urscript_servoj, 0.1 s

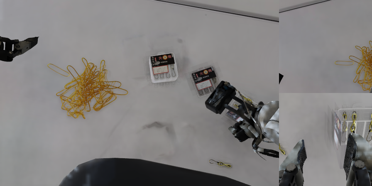R joints -55 -39 43 -105 -39 -20 74, 370 -208 68, 12 23 -97, 88 -47 0, 52. L joints 88 -75 -112 -119 56 -26 -64, 458 340 233, 80 -24 -55, -28 -96 0, 120. Camera 175 6 1032, 23 4 -97, 17 -98 0
servoj([-0.9550, -0.6789, 0.7465, -1.8375, -0.6739, -0.3553, 1.2927]) # right
rq_move(145) # right
servoj([1.5328, -1.3125, -1.9591, -2.0688, 0.9782, -0.4456, -1.1160]) # left
rq_move(0) # left

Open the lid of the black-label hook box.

servoj([-0.9664, -0.6468, 0.7090, -1.9036, -0.6763, -0.2993, 1.2799]) # right
rq_move(149) # right
